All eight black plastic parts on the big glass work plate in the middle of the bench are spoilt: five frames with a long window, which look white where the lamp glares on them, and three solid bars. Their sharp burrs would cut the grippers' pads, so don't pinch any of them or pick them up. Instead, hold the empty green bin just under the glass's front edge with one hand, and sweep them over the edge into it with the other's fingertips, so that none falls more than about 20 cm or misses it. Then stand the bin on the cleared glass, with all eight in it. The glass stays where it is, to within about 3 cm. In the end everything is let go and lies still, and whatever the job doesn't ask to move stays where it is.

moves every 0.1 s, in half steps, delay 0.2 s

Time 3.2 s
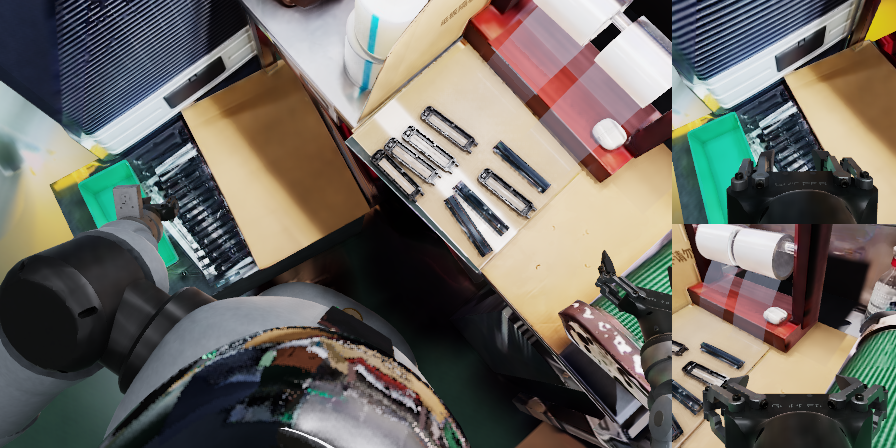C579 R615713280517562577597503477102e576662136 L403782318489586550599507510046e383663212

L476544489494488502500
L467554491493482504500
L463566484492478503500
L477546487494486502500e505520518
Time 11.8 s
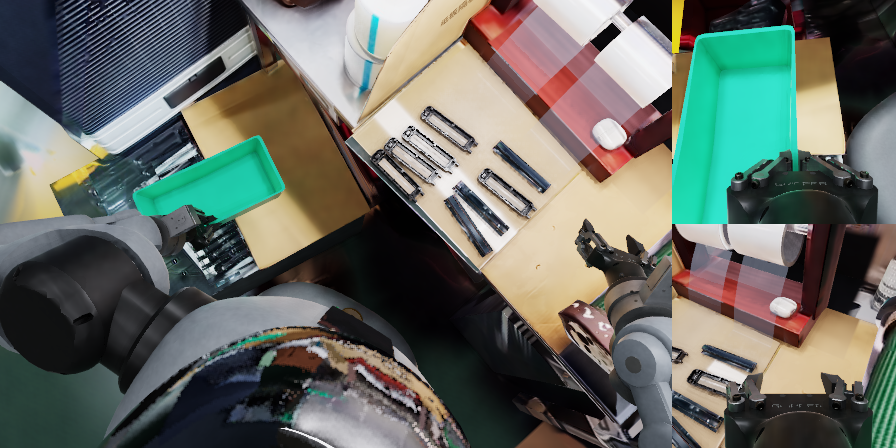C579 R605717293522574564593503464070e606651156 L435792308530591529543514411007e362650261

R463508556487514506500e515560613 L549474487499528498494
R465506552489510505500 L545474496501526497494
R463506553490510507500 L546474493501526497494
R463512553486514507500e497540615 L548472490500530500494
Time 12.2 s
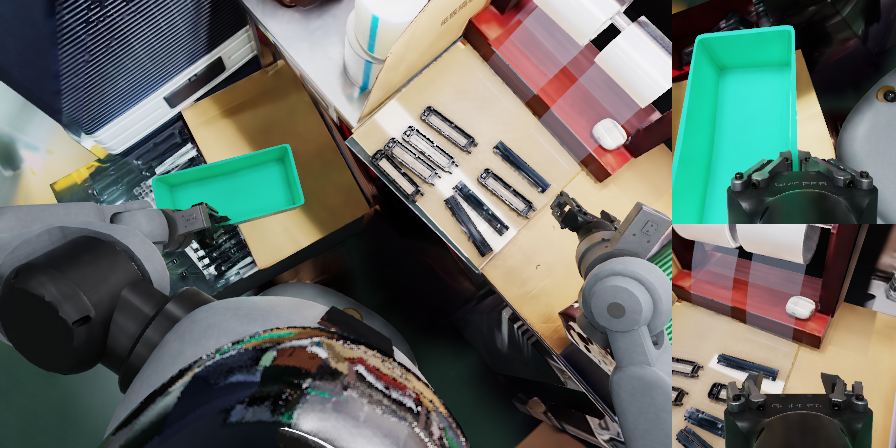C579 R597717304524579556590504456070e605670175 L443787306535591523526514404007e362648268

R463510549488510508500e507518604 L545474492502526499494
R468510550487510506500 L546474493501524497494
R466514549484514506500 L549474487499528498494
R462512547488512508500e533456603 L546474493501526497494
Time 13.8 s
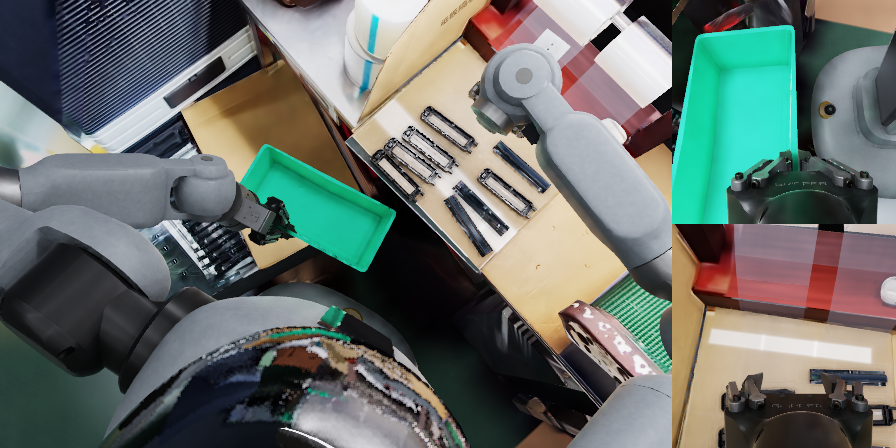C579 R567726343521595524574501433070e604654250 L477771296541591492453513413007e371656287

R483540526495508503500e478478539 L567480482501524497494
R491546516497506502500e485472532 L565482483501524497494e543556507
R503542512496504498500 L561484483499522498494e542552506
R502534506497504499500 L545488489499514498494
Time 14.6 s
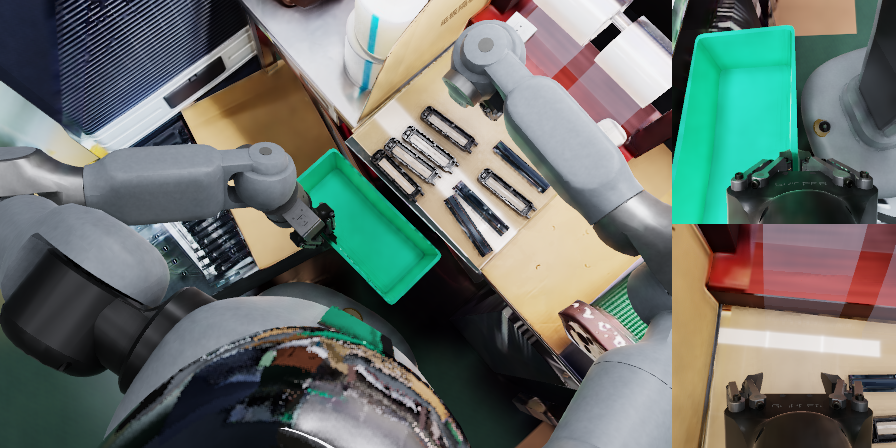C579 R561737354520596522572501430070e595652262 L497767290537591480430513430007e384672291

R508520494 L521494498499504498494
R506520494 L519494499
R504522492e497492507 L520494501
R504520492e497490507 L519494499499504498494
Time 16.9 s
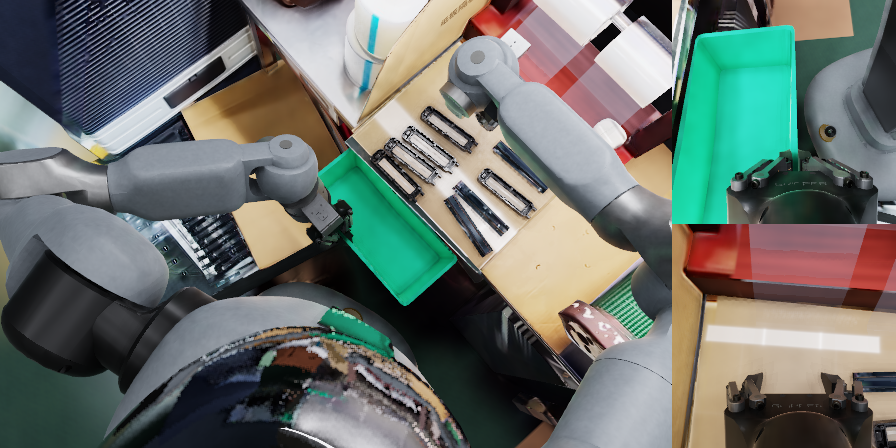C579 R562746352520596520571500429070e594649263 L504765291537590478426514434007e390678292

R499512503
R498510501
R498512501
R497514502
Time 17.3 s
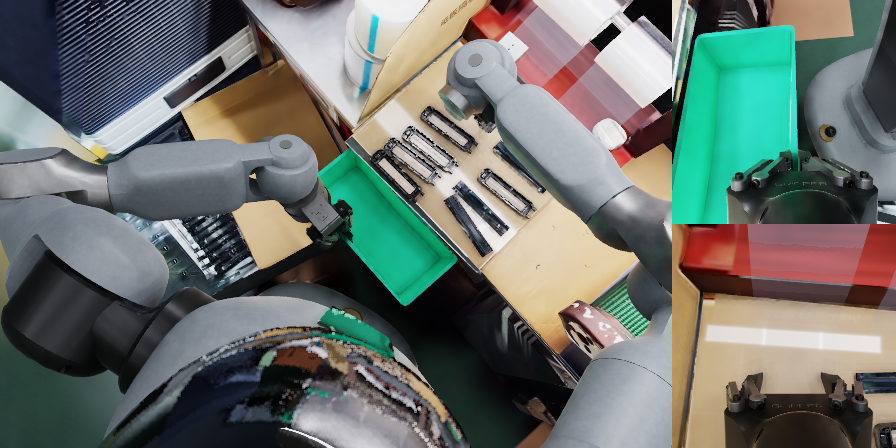C579 R562749352520596520570500429070e594650263 L504765291537590478426514434007e390678292

R500500500
R500500500
R500500500
hold
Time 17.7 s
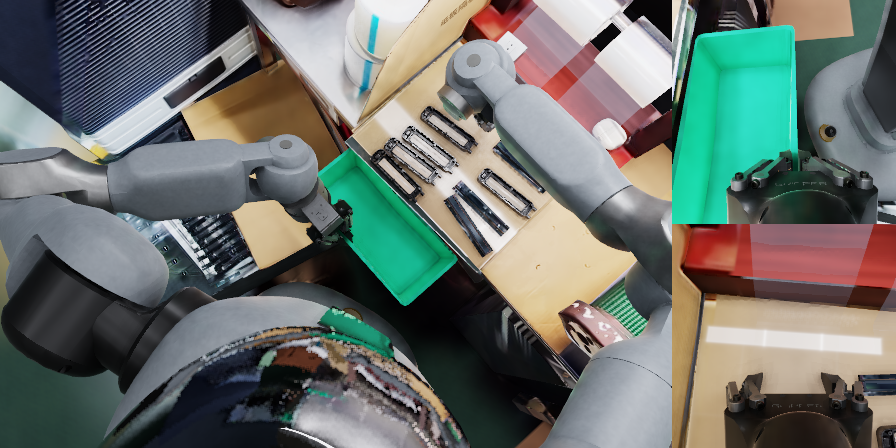C579 R562749353520596521571500429070e593651264 L504765291537590478426514434007e390678292

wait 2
R483496485
R463492469497500502500
R442494457496498505500
R438496454496498508500
R445498457496498508500
R446498459496500505500
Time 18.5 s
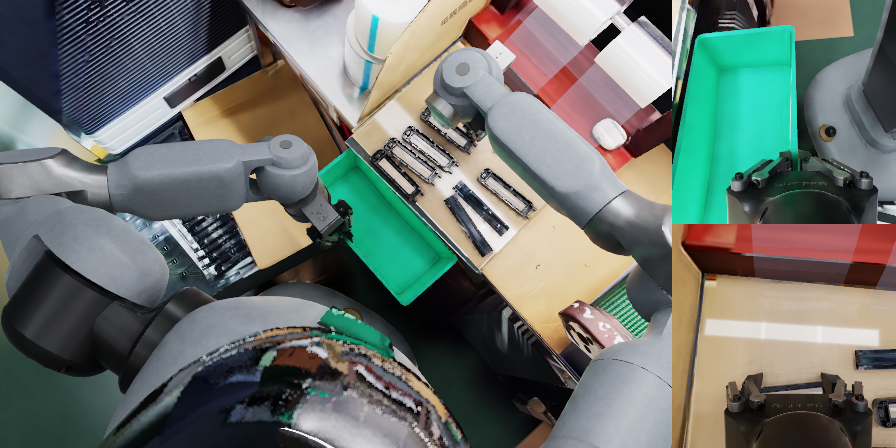C579 R555748346519597518570500429070e594651263 L504765291537590478426514434007e390678292

R442498457496500505500
R442498459496498508500
R439496459496498508500
R440496456494498506500
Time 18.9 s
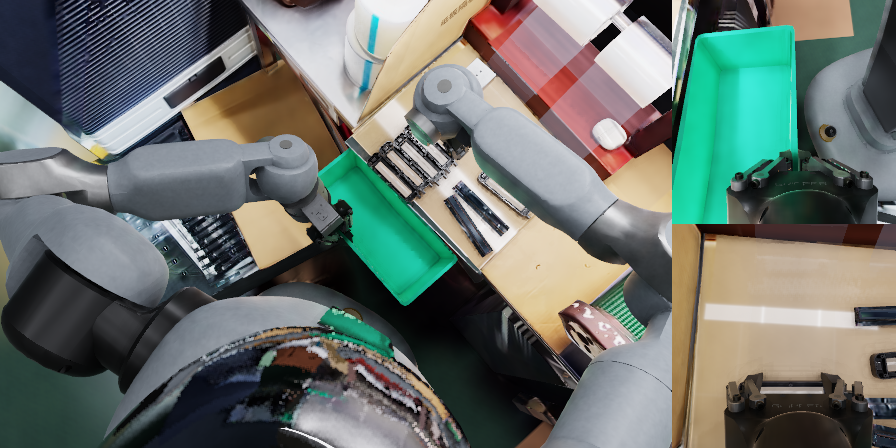C579 R547748339516598515570499428070e594653262 L504765291537590478426514434007e390678292

R441498458496498505500
R441498458497498507500
R438498454496498508500e492502506
R442498457494498506500e491498508
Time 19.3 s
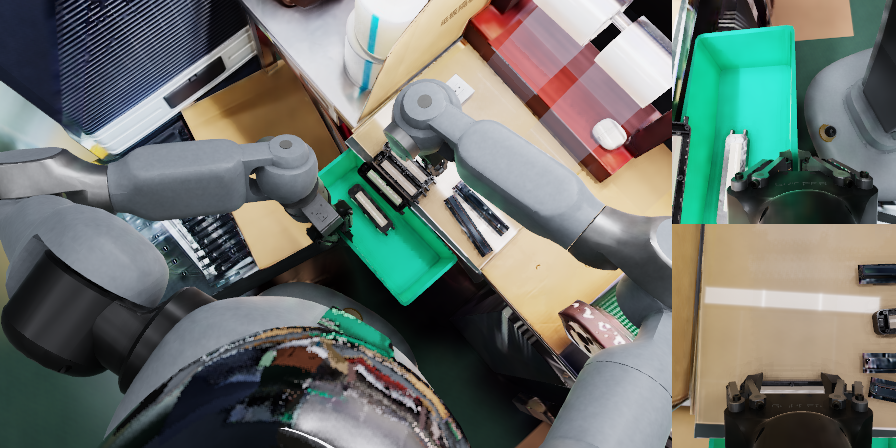C579 R535748329512599511570500428070e593655262 L504765291537590478426514434007e390678292

R445496460496498505500 Le501506490
R442496457496498505500 Le501506490
R444498456494498506500
R467472476
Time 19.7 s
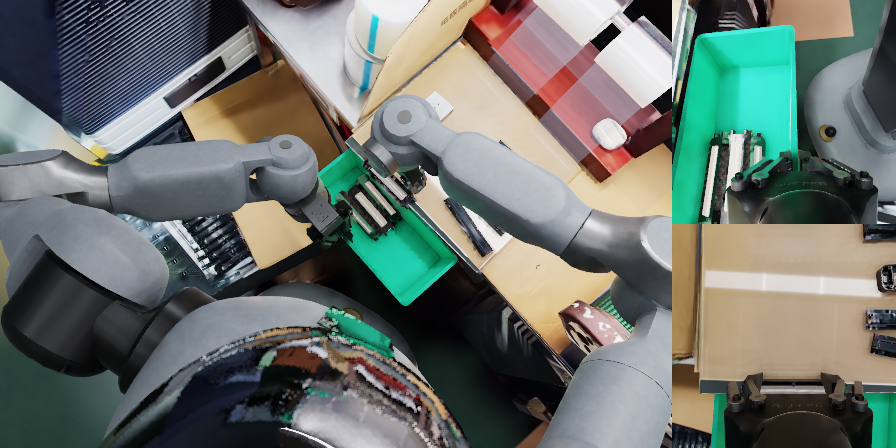C579 R525748320508599507570500428070e591656262 L505765291537590478426514434007e390678292

R491446494
R526442514506500498500
R553456518507500496500
R562466514507500496500e539458486
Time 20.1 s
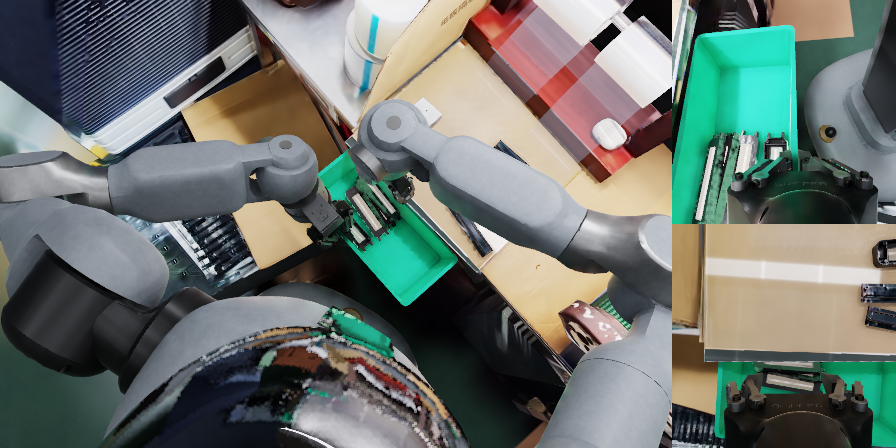C579 R520743315506600505570499429070e592655263 L505765291537590478426514434007e390679291

R562472517507500496500e538458484 L502500496
R569480517506500494500 L507498493
R573484516506502494500 L509498489
R544488509 L506500491
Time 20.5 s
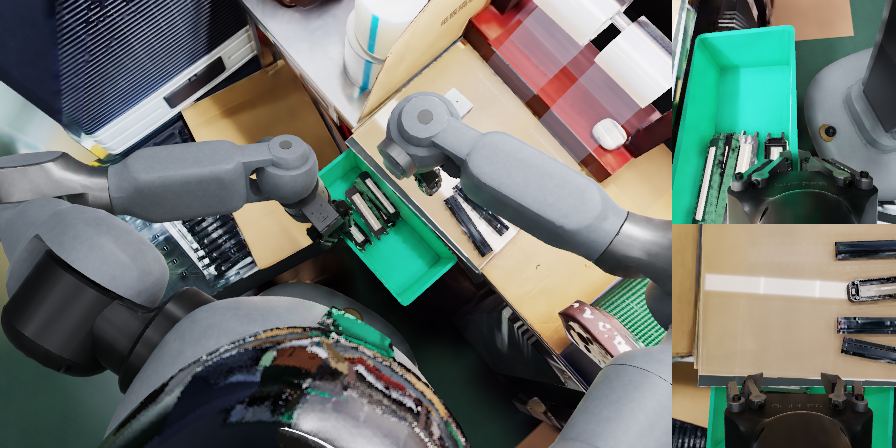C579 R532737318509599508570500429070e599648260 L505765291537590478426514434007e391679291

R545488511505500497500 L511500488
R555486514505498497500 L515498483
R577486518506502494500e533466473 L521496477e515522483
R545490513505500497500e520470487 L512498485e511518483
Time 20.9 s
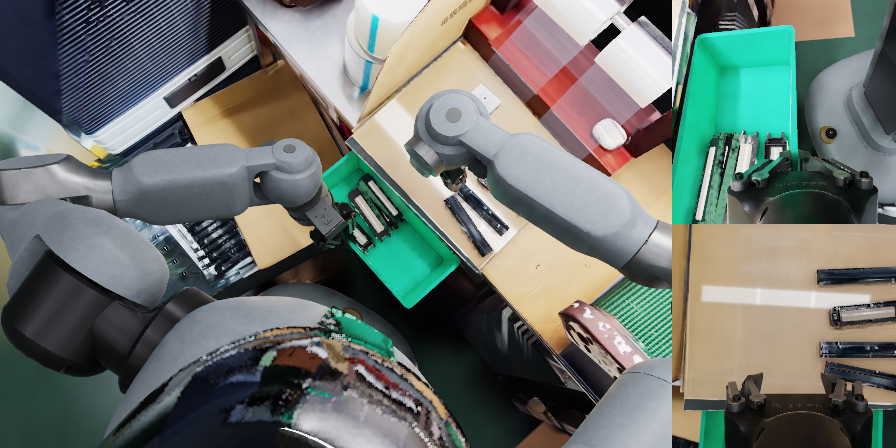C579 R543735320512599511570500428070e604645256 L506765289537591478427514434007e392680290

R547492512505500497500 L515498483
R559494513504500495500 L518498483
R577492518506502494500 L524496472
R548494514 L516498480
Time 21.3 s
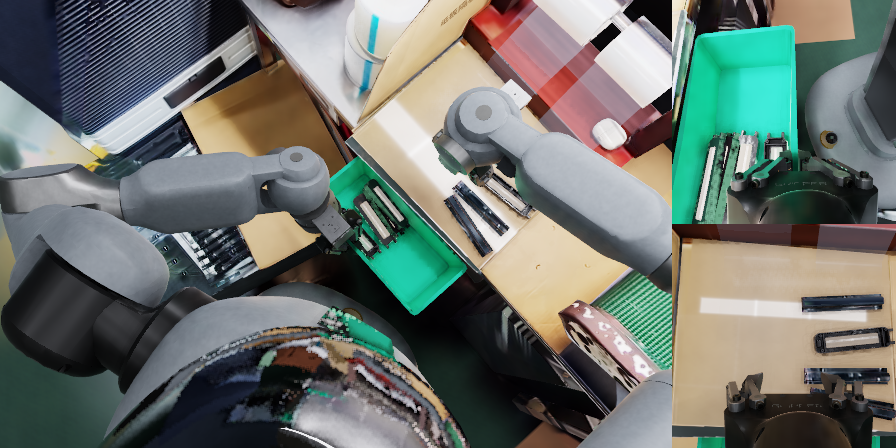C579 R554734322514598513569500428070e608641252 L509765286537591478427514434007e394683288

R549496513505500497500 L513498484e512516482
R559498516504498495500 L516498484e517520479
R580498519506502494500 L522496476
R549498516 L513498487
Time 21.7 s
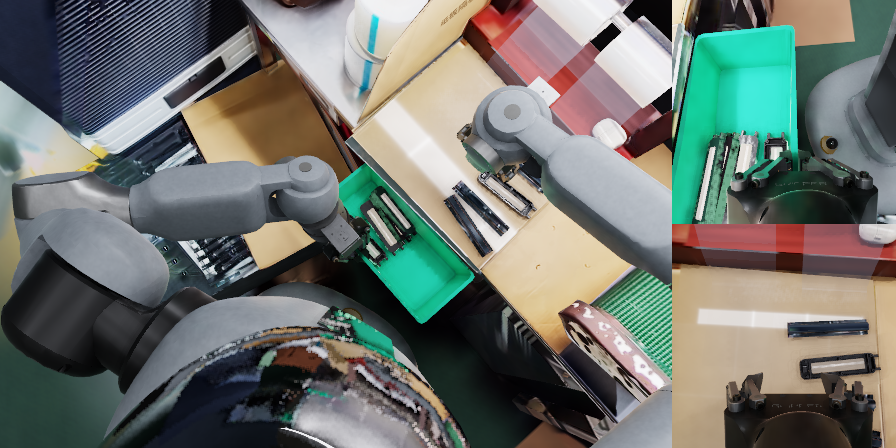C579 R565733325517597516569500428070e612638248 L513764282536591478426514434007e397686286

R549500513502500496500 L507500488
R557500517504498495500 L506500491
R581500521506502494500 L509500489e509514482
R549498513 L506498491e508512480
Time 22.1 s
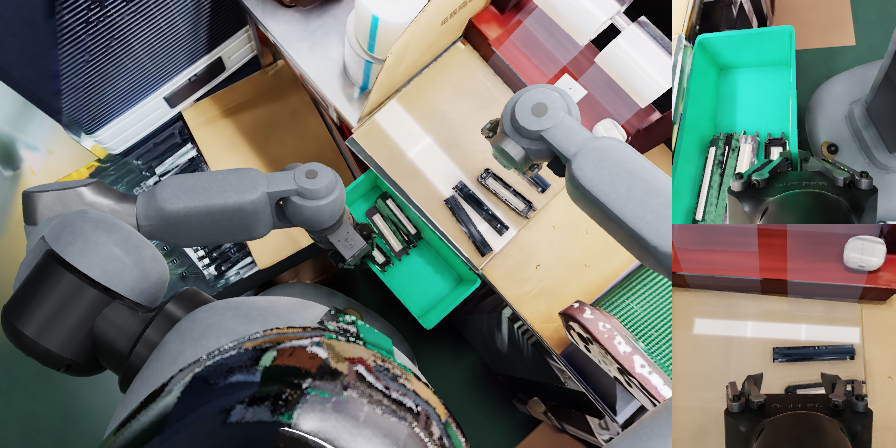C579 R575734328519596518570500428070e614637244 L515764280537590478427514434007e399688284

R548504514504500495500 L504498495
R550508517505498497500
R561512512504502495500
R547508509
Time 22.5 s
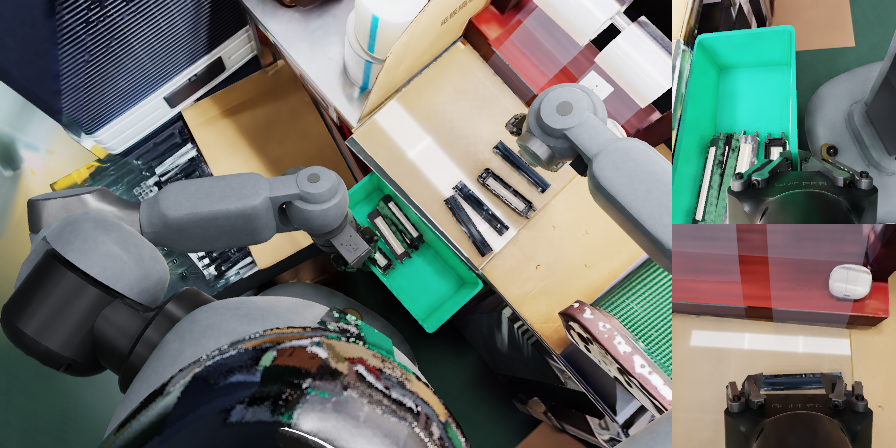C579 R586734331521595521570500428070e616636241 L516764279537590478426514434007e400690282

R521518506
R509524503 Le503506486
R504526499 Le503506486
R501520502
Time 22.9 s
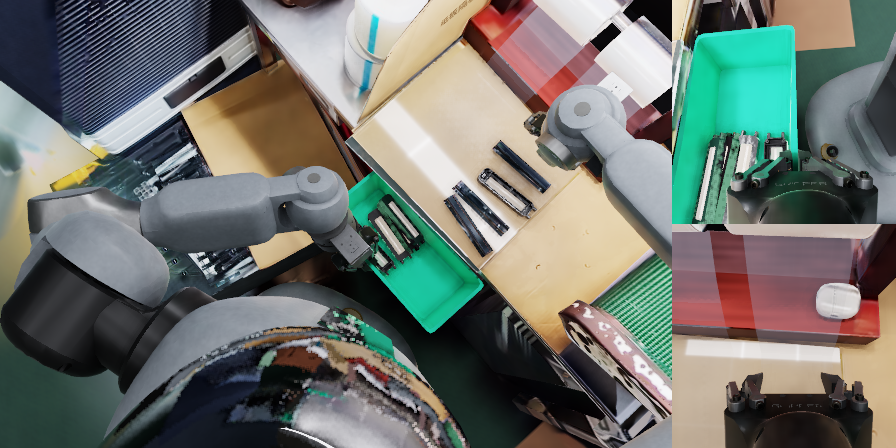C579 R594737332523595522569500427070e617636239 L516764279537590478426514434007e400690282

R502516503
R501514504
R501512504
R499512503
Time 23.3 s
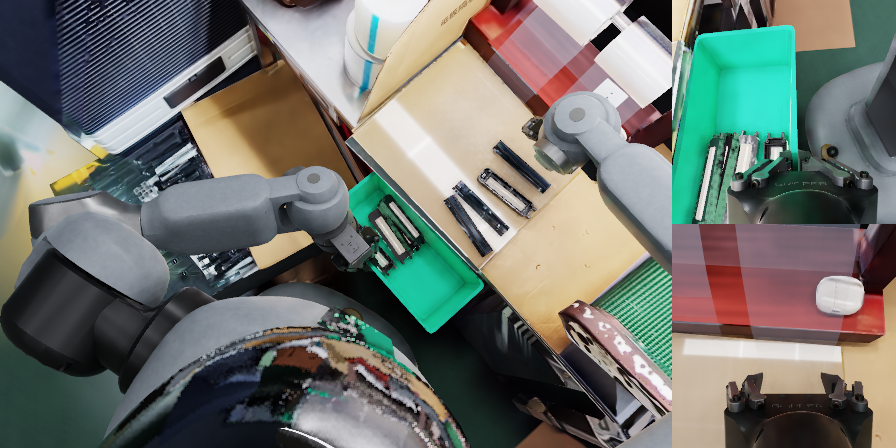C579 R594741332523595522569500427070e616638239 L516764279537590478426514434007e400691280

R499512503
R499508503
R499502503
R498500504
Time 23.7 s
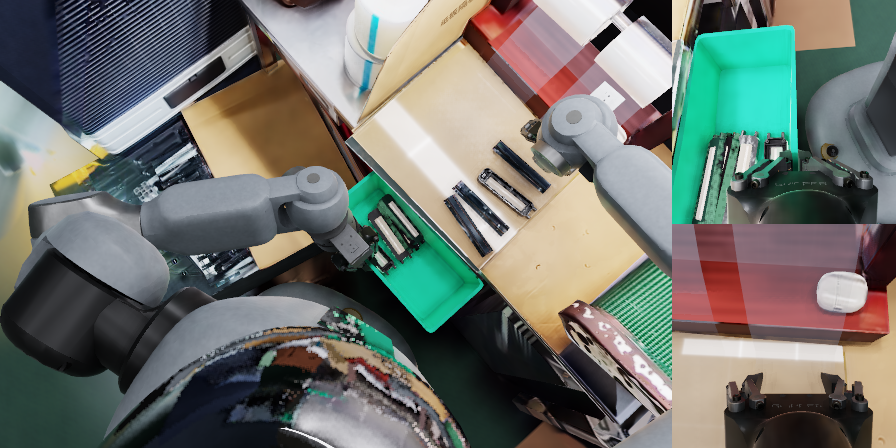C579 R595744332523595522569500427070e616639240 L516764279537590478426514434007e400691280

R498498504
R498498504
R499498503
hold
R498512501
R496524498
R487524487
R479516480
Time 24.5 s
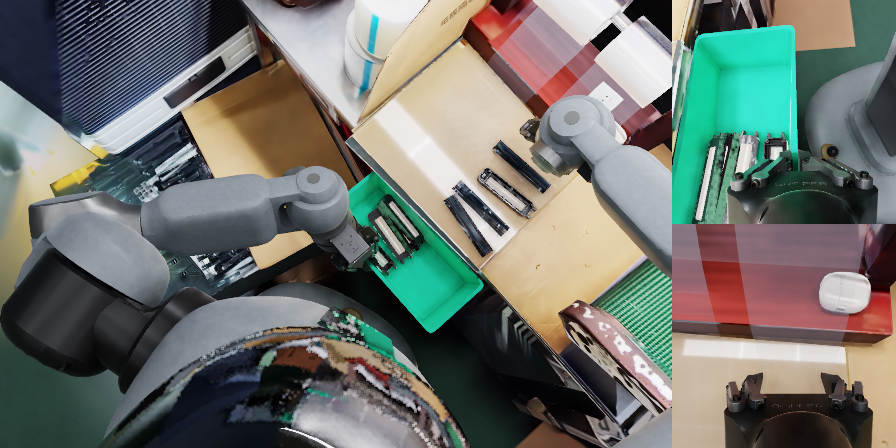C579 R594745332523595523569500428070e616640240 L516764279537590478426514434007e400691280

R459506467498498504500
R446504452494498506500
R455502458494498506500
R453502459496498505500e503516483
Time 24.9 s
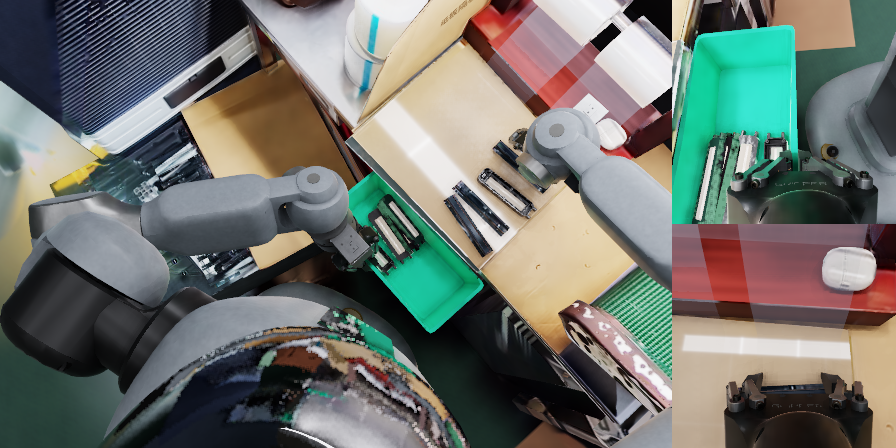C579 R589748328523595522569500428070e615642239 L516764279537590478426514434007e400691280

R452502453494500506500e502518482
R443502451496500508500
R444498456494500506500
R442498449494500506500
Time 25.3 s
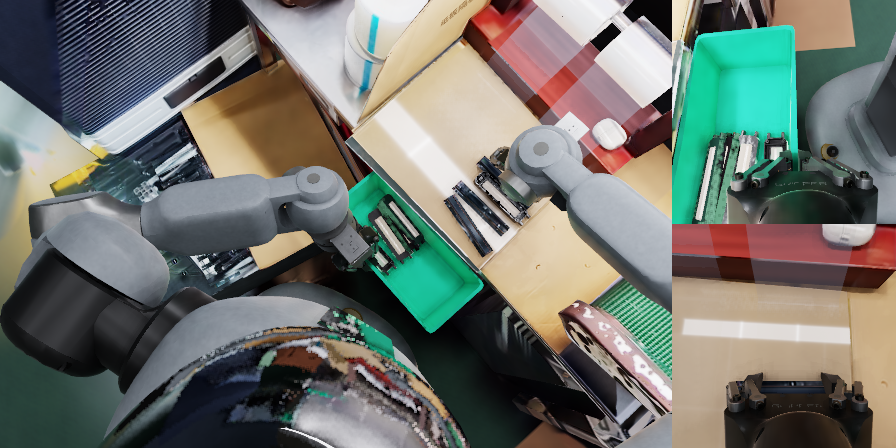C579 R580748319519596518569500428070e616644236 L516764279537590478426514434007e400691280

R443498454494500506500
R443500451494498506500
R443500451494498506500
R442502449493498507500
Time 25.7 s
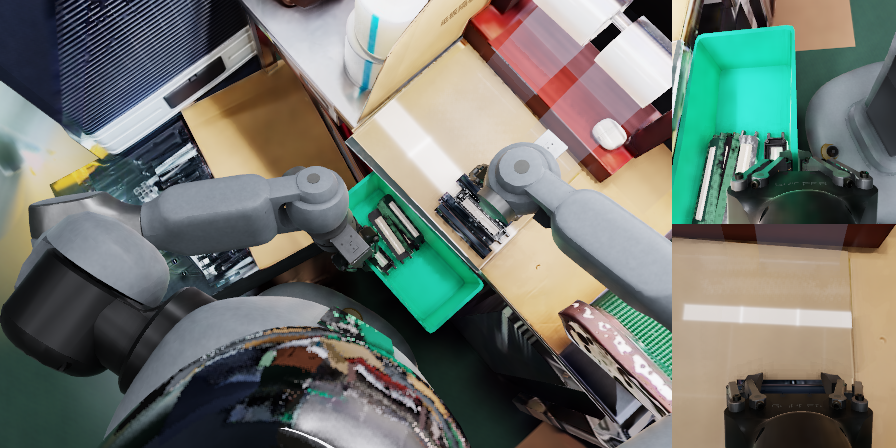C579 R569748310516598515569500428070e616646235 L516764279537590478426514434007e400691280

R444502448493500507500
R442500449494500506500
R442500452496498508500
R441502451496498508500
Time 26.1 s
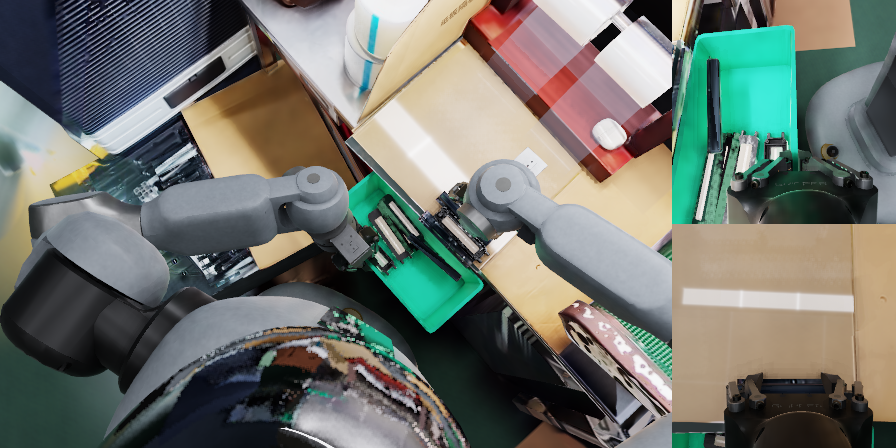C579 R559748301512599511569500427070e616647235 L516764279537590478426514434007e400691280

R441502448494500506500e495502511
R444500448492498506500e494500516
R470474472
R493450490
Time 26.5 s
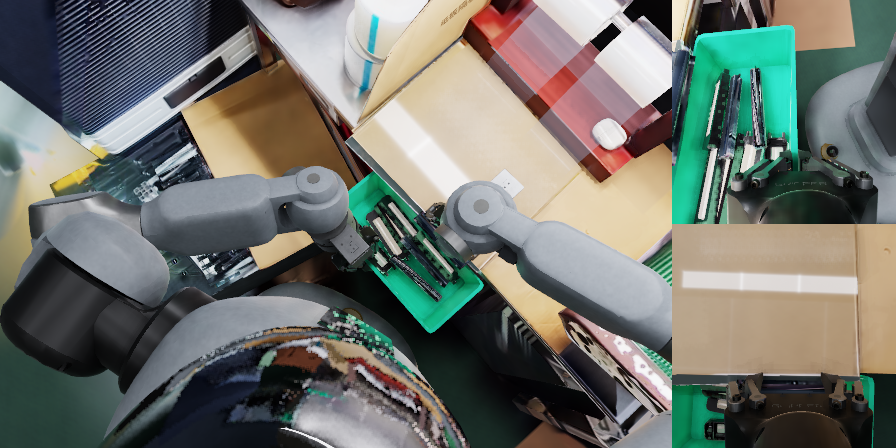C579 R548748291508599507569500427070e615649235 L516764279537590478426514434007e400691280

R528436491506498498500
R553434482507496496500
R564446474506496494500e538440441
R562458478508496494500e532442440
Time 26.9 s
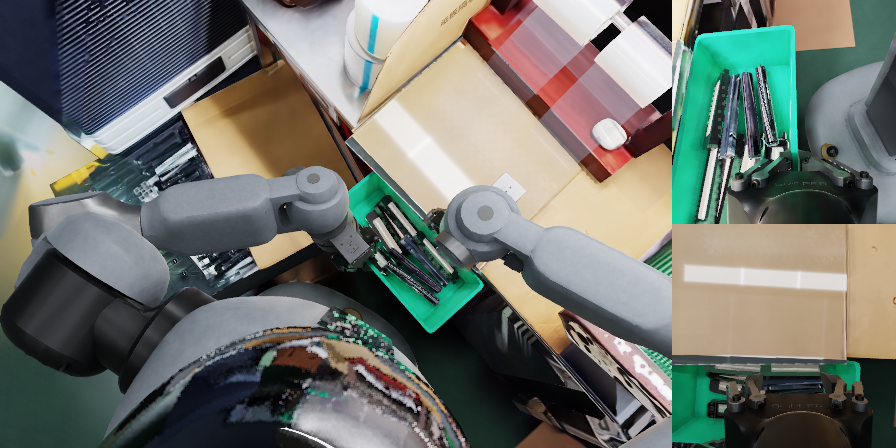C579 R547741288507600507570500428070e616645235 L516764279537590478426514434007e400691280

R557470474506496494500
R557468474506496494500
R559466477507496496500
R557468477507496496500
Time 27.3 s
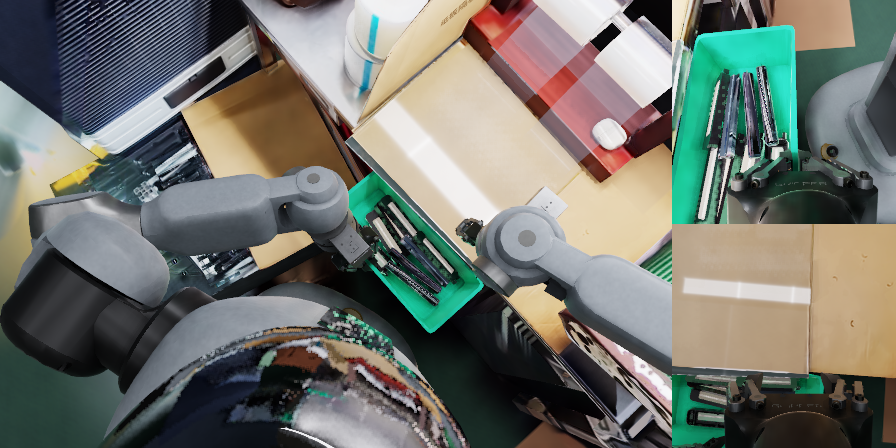C579 R561732283511599512572500431070e623634221 L516764279537590478426514434007e400691280

R563460475507494493500
R572450471509492492500e508450401
R562428478507494493500e503450404
R544412483506494494500
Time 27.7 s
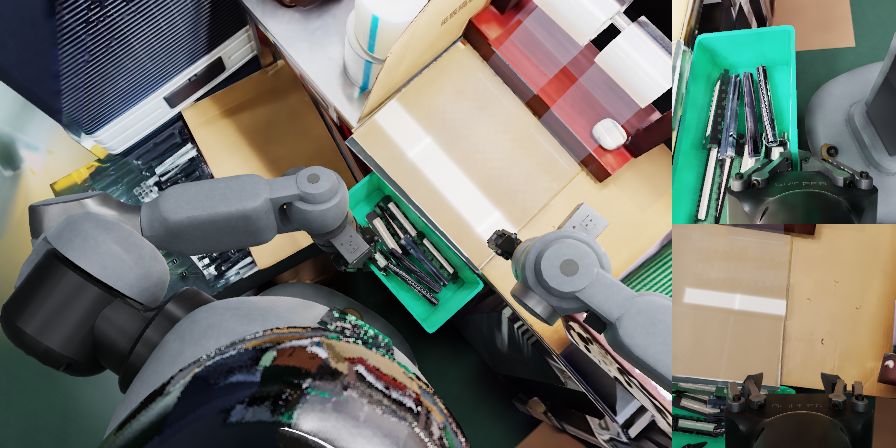C579 R573725278515597518575500434070e626628206 L516764279537590478426514434007e400691280

R521438498506496498500
R508476502
hold
hold
